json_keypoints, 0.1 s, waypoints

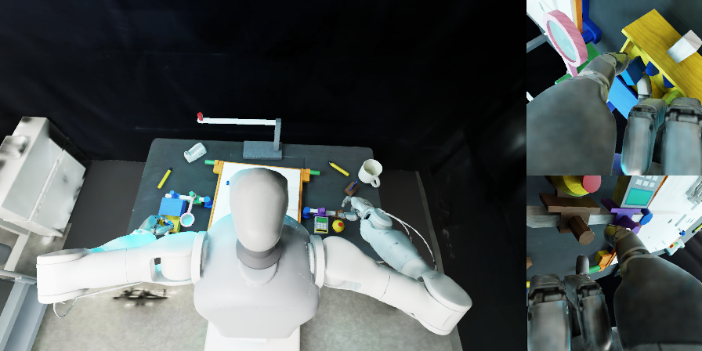R 288 -352 119, 10 38 -92, -90 43 8, 36, tips -49 -74 200, -46 -120 200, -24 -78 97, -3 -79 92, 16 -86 81. L 223 393 83, 30 -52 -80, 52 79 -32, 20, tips -43 83 193, -43 113 193, -24 80 99, -4 81 93, 14 86 82. Camera -173 -13 1281, 47 1 -88, 2 -100 1
{"right": {"points": [276.1, -397.6, 228.9, 313.7, -363.6, 116.5, 263.1, -339.7, 120.8], "thumb": [-48.9, -74.2, 199.7], "index": [-45.5, -120.1, 200.2], "middle": [-24.4, -78.2, 97.2], "ring": [-3.2, -79.0, 91.8], "little": [15.8, -85.6, 81.4]}, "left": {"points": [187.2, 455.7, 178.4, 233.1, 408.6, 76.1, 212.2, 377.1, 89.0], "thumb": [-43.4, 83.2, 192.7], "index": [-42.6, 112.8, 193.1], "middle": [-23.9, 80.0, 98.7], "ring": [-4.3, 80.9, 92.9], "little": [14.5, 86.0, 82.5]}}

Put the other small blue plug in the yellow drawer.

{"right": {"points": [276.0, -397.8, 229.0, 314.7, -364.2, 116.6, 262.3, -339.4, 121.1], "thumb": [-48.5, -75.2, 199.5], "index": [-45.0, -118.6, 199.9], "middle": [-24.4, -78.2, 97.3]}, "left": {"points": [189.8, 448.6, 181.9, 225.3, 395.7, 79.6, 215.4, 379.7, 86.4], "thumb": [-43.5, 83.1, 192.7]}}
